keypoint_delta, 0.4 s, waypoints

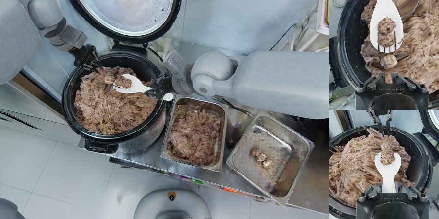R -63 567 329, -59 75 30, 47 1 89, 32. L -251 584 422, 20 98 10, -47 18 -86, 16. Camera 876, 0 91 40, 100 0 0

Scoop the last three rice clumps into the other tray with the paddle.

R499506501516501529486501472 L495505505500500501501500500
